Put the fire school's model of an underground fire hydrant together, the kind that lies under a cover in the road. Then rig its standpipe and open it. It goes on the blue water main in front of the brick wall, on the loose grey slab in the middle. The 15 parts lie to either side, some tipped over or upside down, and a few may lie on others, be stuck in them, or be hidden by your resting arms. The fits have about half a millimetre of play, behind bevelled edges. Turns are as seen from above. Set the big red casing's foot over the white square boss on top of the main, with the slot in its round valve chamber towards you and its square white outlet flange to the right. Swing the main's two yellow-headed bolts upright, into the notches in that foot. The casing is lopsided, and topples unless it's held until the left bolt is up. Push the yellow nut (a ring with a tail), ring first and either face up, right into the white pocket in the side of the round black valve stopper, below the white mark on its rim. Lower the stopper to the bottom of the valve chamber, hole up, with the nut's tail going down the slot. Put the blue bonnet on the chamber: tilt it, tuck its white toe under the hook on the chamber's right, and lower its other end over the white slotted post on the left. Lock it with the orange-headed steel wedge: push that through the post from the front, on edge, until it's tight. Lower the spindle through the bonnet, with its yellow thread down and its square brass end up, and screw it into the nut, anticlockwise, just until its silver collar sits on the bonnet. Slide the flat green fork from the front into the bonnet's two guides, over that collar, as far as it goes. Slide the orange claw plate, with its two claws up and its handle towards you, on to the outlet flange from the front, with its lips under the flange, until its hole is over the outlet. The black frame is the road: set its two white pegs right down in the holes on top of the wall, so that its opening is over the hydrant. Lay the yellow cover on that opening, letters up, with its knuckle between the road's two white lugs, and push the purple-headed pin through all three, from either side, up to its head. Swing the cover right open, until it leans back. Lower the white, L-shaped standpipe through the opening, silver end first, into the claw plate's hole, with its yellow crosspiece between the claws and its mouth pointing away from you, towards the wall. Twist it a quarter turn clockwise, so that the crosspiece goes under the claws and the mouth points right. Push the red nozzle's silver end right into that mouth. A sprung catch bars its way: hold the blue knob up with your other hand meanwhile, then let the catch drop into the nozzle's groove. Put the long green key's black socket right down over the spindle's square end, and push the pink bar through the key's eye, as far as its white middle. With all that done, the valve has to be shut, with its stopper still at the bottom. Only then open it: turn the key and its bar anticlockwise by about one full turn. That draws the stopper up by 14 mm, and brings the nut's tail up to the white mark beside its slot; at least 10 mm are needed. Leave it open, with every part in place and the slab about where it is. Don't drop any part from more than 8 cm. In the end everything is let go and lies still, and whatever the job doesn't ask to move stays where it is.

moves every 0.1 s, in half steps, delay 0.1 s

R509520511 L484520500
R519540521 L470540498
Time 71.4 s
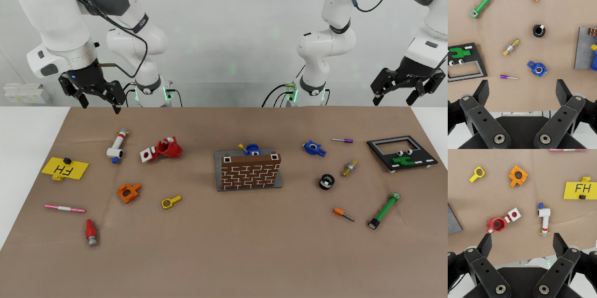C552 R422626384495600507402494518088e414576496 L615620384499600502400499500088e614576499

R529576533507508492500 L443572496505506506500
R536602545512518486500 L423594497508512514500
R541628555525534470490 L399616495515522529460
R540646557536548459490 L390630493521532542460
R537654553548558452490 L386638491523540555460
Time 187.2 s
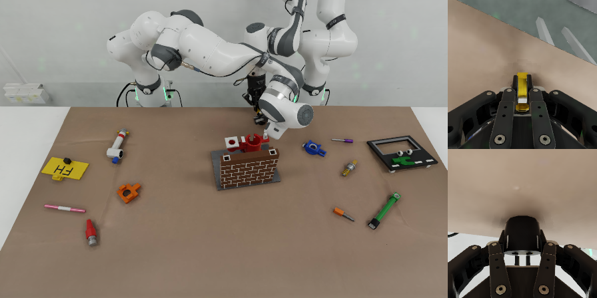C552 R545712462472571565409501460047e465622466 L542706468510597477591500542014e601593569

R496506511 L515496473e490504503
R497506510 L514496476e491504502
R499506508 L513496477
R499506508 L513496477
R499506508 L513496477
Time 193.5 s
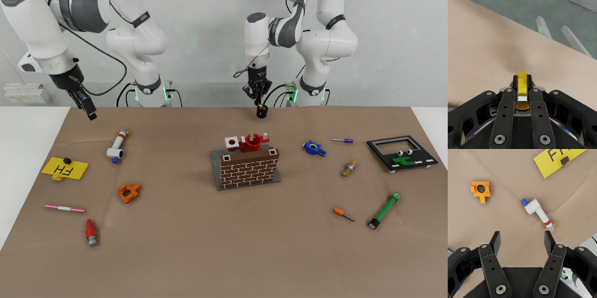C552 R399645400500600500430500571066e411572519 L542698469510597476591501541014e605599576

R490494490
R495498494
hold
hold
R502500503
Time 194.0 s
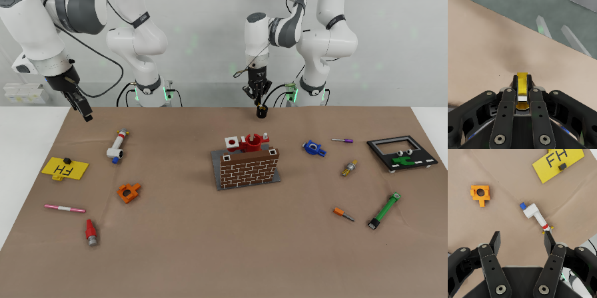C552 R397644398499600501429498570066e411572517 L542698469510597476591501541014e605599576

R504500505
R502500503
R501500504
R501500504
R501500504
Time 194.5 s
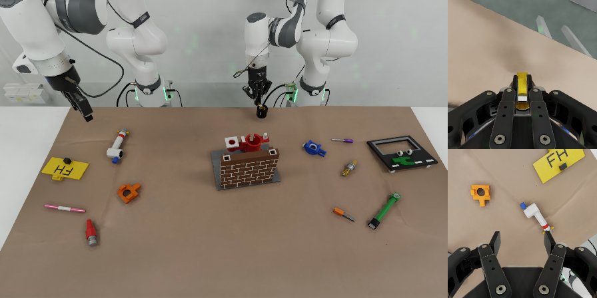C552 R397644398499600501429498570066e411572517 L542698469510597476591501541014e605599576

R501500504
R501500504
R501500504
R501500504
R501500504
R501500504
R501500504
R501500504
R501502504
R501502504 L493494501501502502490e502494493
L474476503504508502490e509478480
L447446504506516508490e522456457
L422412501509524511490e536430426
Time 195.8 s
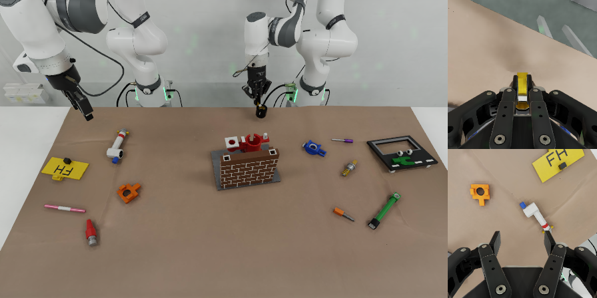C552 R397644399499600501429498570066e411572518 L540696469508597476592502539014e605598575

L409386491513530513490e550402389
L405374470516532513490e555380347
L413380439520532512490e545368306
L431398394522528508490e529370276
L453426351520522502490e508382256
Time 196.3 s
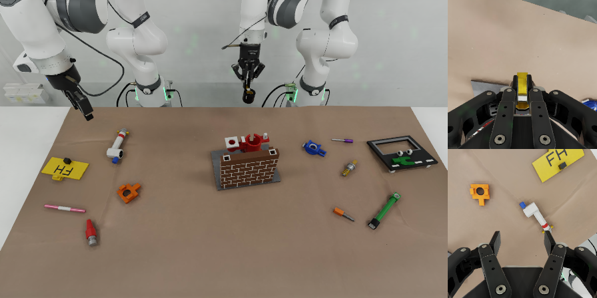C552 R397644399499600501429498570066e411572518 L526669464495596474597511522014e614589565

L476460318516514495490e489404251
L494496298511508489490e473428259
L508524297506504482490e460452279
L518544313504502479490e453472308
L518554343503502478490e451486342
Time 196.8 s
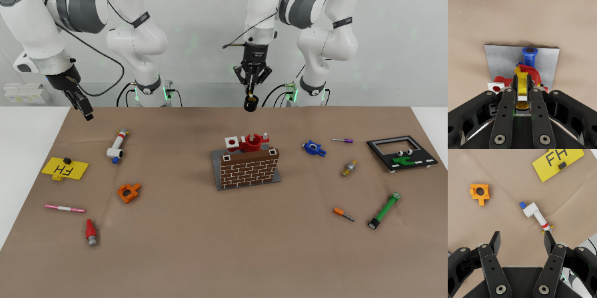C552 R397644399499600501429498570066e411572518 L527653432493597476598511515014e616575534

L512556386501502479490e456494380
L501554428502502483490e463498415
L493552459502502486490
L495548474501502489490
L497548477501502489490
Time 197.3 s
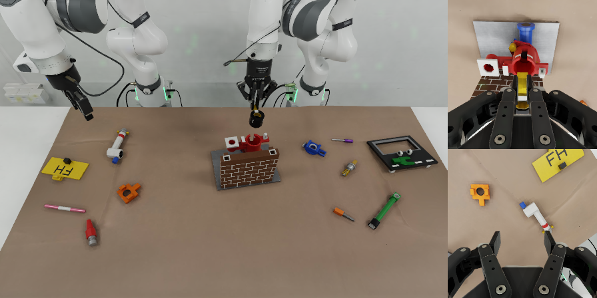C552 R397644399499600501429499570066e411572518 L530654418497597476599506515014e613573520

L499550476501500489490
L499550476501500489490
L497548477503500490490
L494544482502498493490
L492534486
